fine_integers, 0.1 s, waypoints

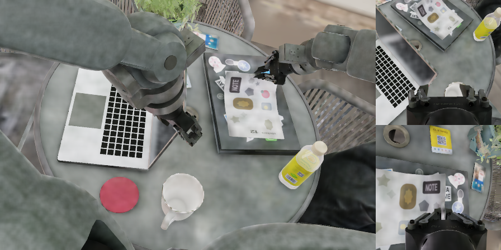R 708 -119 93, 42 29 -86, 87 15 48, 8. L 364 106 239, 23 -32 -92, -62 -77 12, 67. Camera -48 194 857, 57 -13 -81, 7 -97 21
70772,-11932,9308,17920,22644,7620,829,36421,10609,23921,27121,-9233,4807,6741

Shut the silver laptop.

75421,-11762,5698,18272,22794,7152,0,44360,11216,26562,28774,-7141,7265,9070
